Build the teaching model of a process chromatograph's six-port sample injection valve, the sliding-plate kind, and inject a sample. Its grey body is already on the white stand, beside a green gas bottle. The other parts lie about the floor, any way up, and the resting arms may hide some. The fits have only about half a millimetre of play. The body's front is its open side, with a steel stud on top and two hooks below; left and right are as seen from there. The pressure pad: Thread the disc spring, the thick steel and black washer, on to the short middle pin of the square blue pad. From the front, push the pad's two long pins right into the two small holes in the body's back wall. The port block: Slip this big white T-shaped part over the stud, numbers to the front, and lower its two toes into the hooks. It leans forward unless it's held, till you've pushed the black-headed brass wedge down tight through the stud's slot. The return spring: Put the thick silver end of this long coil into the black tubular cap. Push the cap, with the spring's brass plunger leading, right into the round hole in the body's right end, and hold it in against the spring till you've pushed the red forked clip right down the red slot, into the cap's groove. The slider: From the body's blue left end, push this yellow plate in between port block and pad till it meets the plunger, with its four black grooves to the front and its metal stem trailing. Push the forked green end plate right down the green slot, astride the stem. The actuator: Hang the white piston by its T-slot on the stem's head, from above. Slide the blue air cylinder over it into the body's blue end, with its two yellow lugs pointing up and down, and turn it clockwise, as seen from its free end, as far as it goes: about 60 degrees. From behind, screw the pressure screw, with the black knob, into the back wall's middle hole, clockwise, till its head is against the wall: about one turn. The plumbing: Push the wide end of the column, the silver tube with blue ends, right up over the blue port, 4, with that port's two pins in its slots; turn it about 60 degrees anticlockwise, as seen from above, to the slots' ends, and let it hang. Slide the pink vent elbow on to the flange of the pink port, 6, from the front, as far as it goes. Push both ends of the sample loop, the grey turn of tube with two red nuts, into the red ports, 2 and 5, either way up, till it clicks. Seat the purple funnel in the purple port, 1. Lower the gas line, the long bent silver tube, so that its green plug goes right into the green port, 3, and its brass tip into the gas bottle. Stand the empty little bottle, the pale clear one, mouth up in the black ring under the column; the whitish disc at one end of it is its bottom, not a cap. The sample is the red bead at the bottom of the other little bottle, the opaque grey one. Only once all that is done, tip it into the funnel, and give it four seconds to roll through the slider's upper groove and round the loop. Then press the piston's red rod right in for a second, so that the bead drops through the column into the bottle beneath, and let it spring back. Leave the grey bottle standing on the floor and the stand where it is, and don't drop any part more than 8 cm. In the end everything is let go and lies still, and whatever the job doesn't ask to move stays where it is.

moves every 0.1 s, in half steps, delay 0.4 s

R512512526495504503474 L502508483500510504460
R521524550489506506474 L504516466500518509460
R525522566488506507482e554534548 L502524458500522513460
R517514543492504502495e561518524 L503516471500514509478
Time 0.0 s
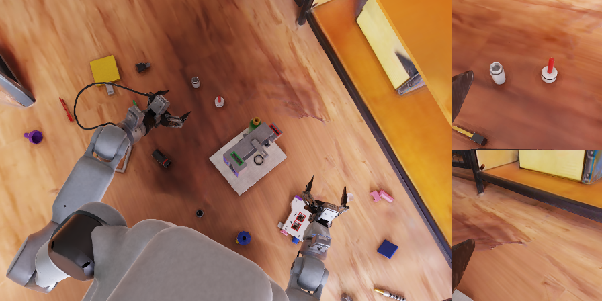C578 R577800292532526591594501466102e519746148 L460799357557555561573500431102e382743229

R513514545492502502500 L503514471499514507491
R515530553488506507500 L506518460500520509500
R525524566489508506500e543530566 L506522456500522513500
R515514544493504504500e548516538 L504516470500514509500
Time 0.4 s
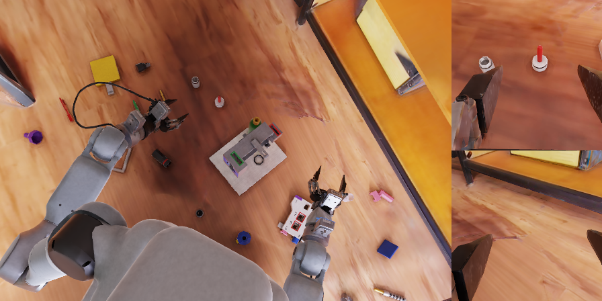C578 R581804300535534587592502462077e524751155 L461802352560559554564505424057e377739230

R514518542492502502500 L507512471499514507500
R522528552487504505500 L504516461500520509500
R525526566487506505500e536522578 L506518456501522511500
R518512545493506504500e537510548 L504514470499514507500
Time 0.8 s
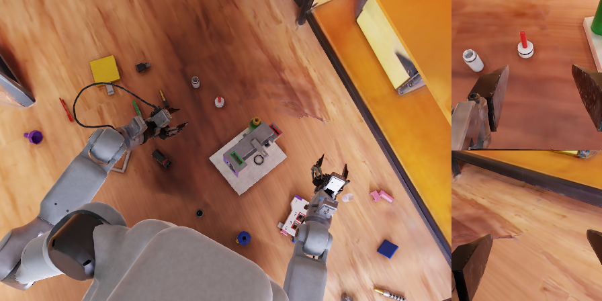C578 R585809310537541583591503458077e531756164 L461805345562563547554509416051e372735232

R514518542490504503500 L506512469499514507500
R522530549487506505500 L505516463501520511500
R525524566489506506500 L507520455500524512500
R517516543493504504500e539500551 L504512470499514507500
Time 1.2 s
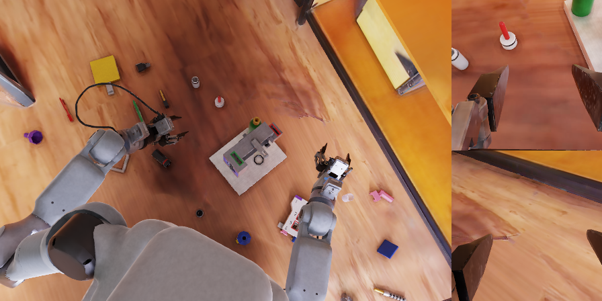C578 R589814320539549578589502454077e537759176 L462808338563567539543512410051e369732234

R518520541491504505500e545496553 L504512470499514507500
R523528551486504503500 L506518460501520511500
R526526565487508505500 L506520456501522511500
R515516544493504504500e533490560 L506512469499514507500
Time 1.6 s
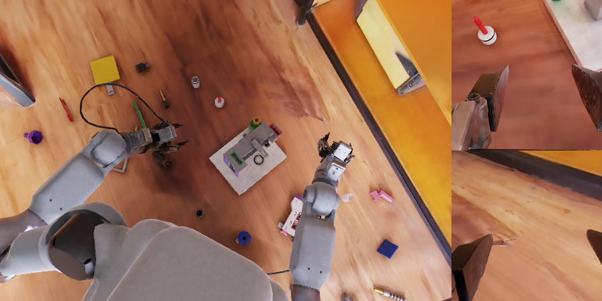C578 R593818330540556572587502451077e541761189 L463812331563571531530515406051e365728238

R506508515e540488519 L506516460499520510500
R508506498 L508524443501530515500
R500502500 L510528435501534518500
L513528432500536516500
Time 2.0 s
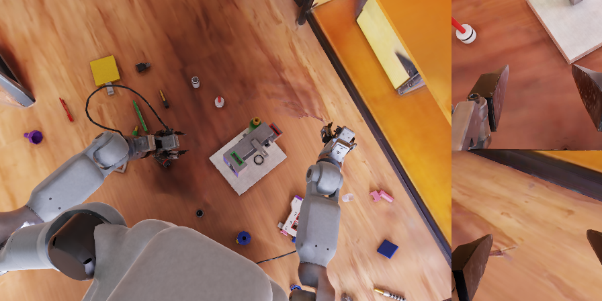C578 R596823340540563566585501447077e546760202 L463815324562575524518517403051e363726241

Re531490499 L512528434500536516500
Re538488498 L511530432501534518500
L512528434501534518500
L514526433500534516500
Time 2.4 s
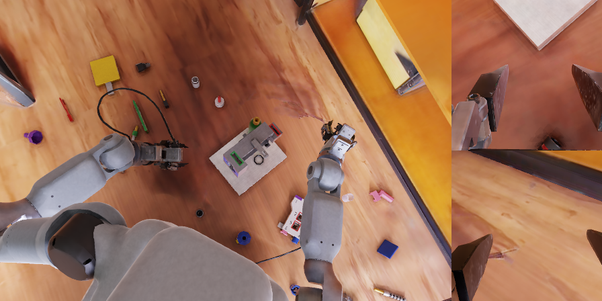C578 R597824341540564566585501447077e551759204 L464821313556582512495518402051e361723247

L513526436501534515500
Re523492501 L514528433500534516500
Re528490501 L511528432501534518500
L515526435500534516500
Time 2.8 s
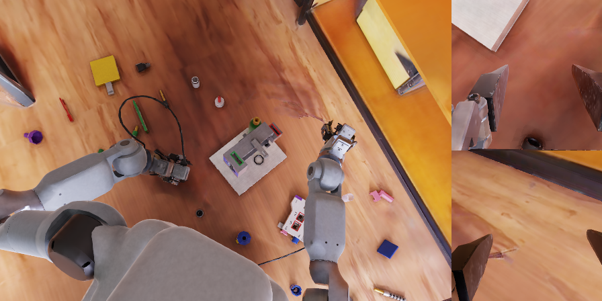C578 R597824341540564566585501447077e555758203 L465827300546589499469516406051e361723255

L516524437499532514500
L512522450500526512500
L508518459500520509500
Re520492503 L505510479501512506500
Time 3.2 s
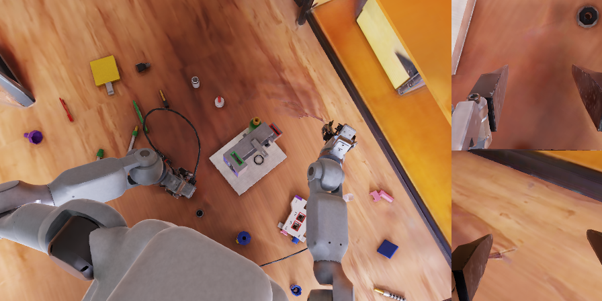C578 R598824341540564565585501447077e558757203 L466834286532594490445510417051e365726262

Re522490502 L506508481500510504500
L504510482501510506500
L504510477498510505500
L503508485499508503500
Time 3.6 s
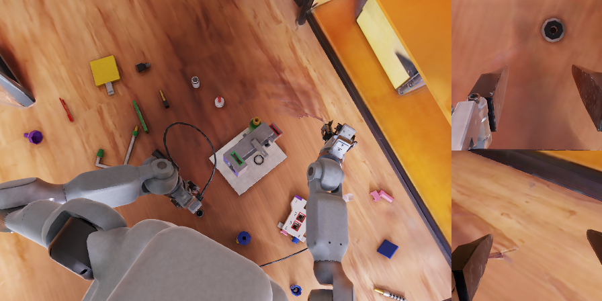C578 R597824341540564565585501447077e559756203 L467838277522596486431505428051e370732265

L500508488500508504500
L501508486500508504500
Re515494503 L505506488499508503500
Re518492504 L502508487500508504500
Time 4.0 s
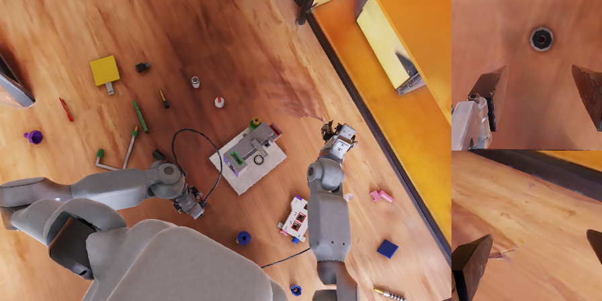C578 R597824341540564566585500447077e561755203 L468839273518597484426503433051e372734266

L502504495
L503502496
hold
hold
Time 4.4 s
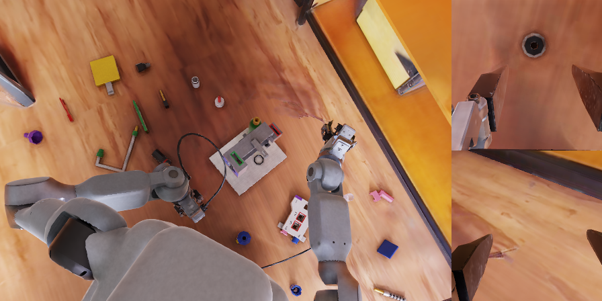C578 R597824341540564565585501447077e563755203 L468841271514598483422500437051e374736266

hold
Re525488504
Re550474509
Re560464515
R497498504e561462519
R496500502e556460524
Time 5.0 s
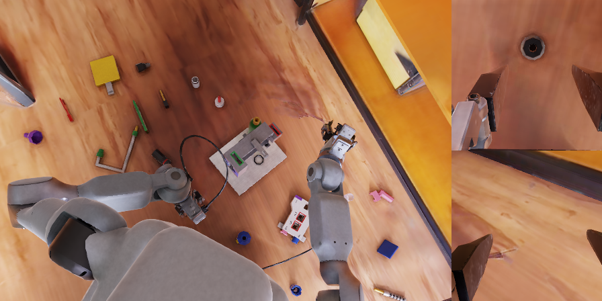C578 R597824341540564565585501447077e565754204 L468841270513598483421500438051e375737267

Re553458526
Re550456530
R499498503e548454533
R499498503e543452538
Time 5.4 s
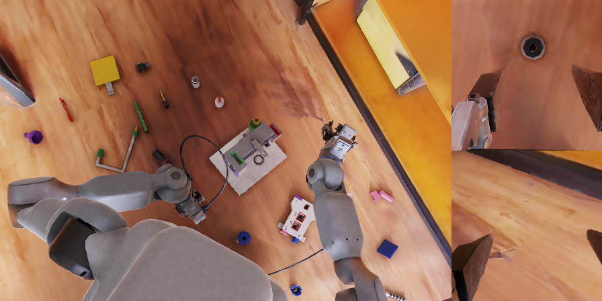C578 R597824341540564565584502446077e576747206 L468841270513598483421500438051e375737267

R499498503e540450540
R499498503e535450543
R502498504e531450545
R502498504e528448546
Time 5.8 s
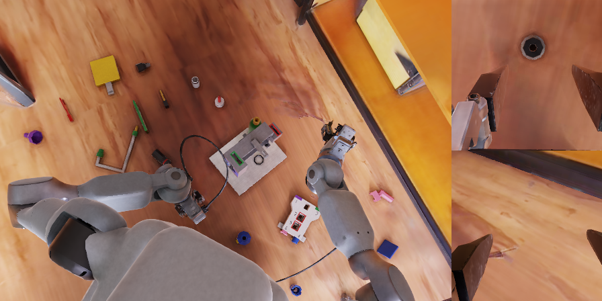C578 R597824341540564565584502446077e586738211 L468841270513598483421500438051e375737267

R503496501e522448549
R503498501e518448549
Re513448552
R494498506e506450556
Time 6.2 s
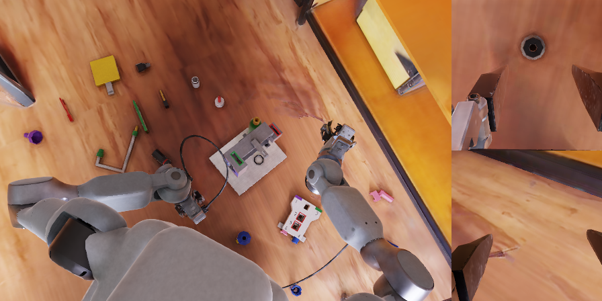C578 R597824341540564565585502447077e593728220 L468841270513598483421500438051e375737267

R497496506e501450556
R498496505e497450557
R497496506e492452557
R497498506e486454558
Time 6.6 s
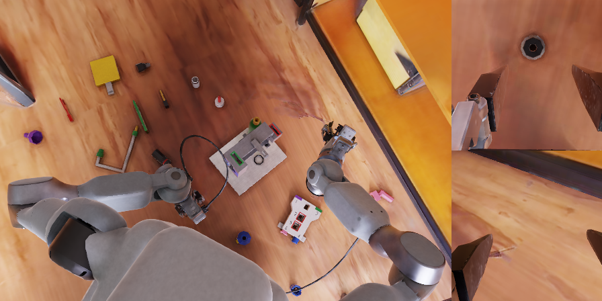C578 R598825340541564565584501446077e597717230 L468841270513598483421500438051e375737267

R496498505e481456558
R498496505e485470540
R498496505
R495500503
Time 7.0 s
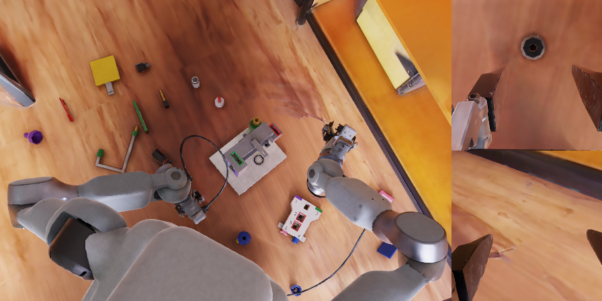C578 R598824340541564565584501446077e597707240 L468841270513598483421500438051e375737267

R493502504
R493500504
R495500503
hold
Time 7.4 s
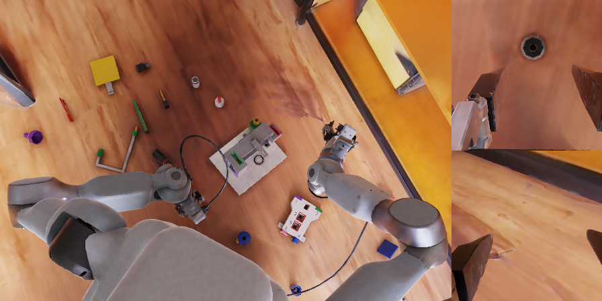C578 R598824340541564565585500447077e594702247 L468841270513598483421500438051e375737267

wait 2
R508504473490490499500 L504522498
R520508444479480495500 L509544495
R527506449482486496500 L506540494
R523504451482486496500 L504540495
R519506442479478495500 L508548498
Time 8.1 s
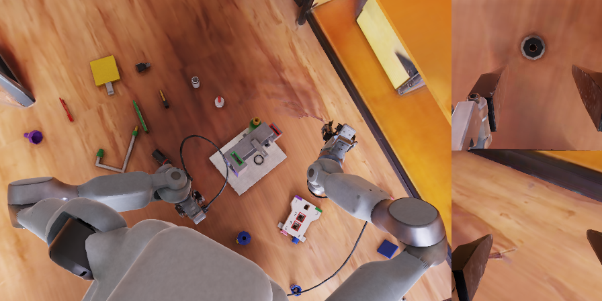C578 R597824340539565565586500449077e595701247 L468842270513598484421500438051e376737267

R525504450484486495500 L505540497
R524504448483486498500 L500518500
R520506441478478498500 L499504503
R529504448484486495500
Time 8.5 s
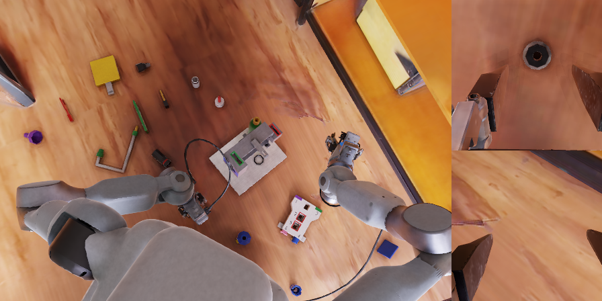C578 R601826330533573560592491461077e599694243 L470850269513598484421500438051e379740265

R523504451484486495500
R519506439477478496500
R527504449482484496500
R527504449484486495500
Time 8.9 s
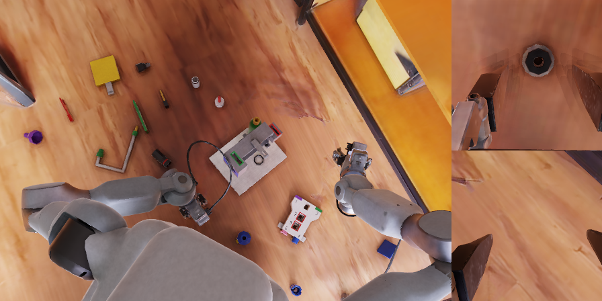C578 R605827319528579554595484474077e603687239 L470854269512598483421499438051e381742264

R524506439479480495500
R524504448482486496500
R525504450484486495500
R522506440480478497500
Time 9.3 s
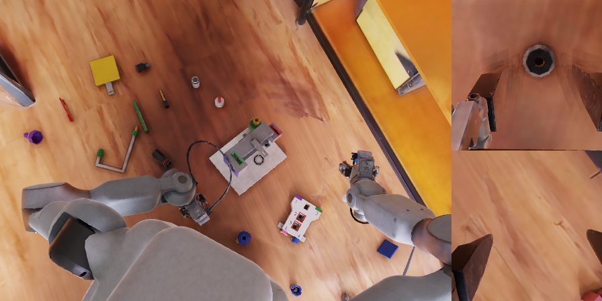C578 R609829308523585546597479489077e605682238 L471854269513598483421500438051e381742264

R522506449483484498500
R527504449484486495500
R528506439478480494500
R523504451482486496500
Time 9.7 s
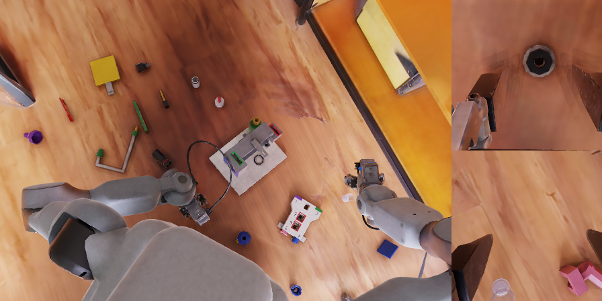C578 R613830298520591537597476505077e605678237 L471854269513598483421500438051e381742264

R523502454484484495500
R526506443479478495500
R523506451482484496500
R526504452484484495500
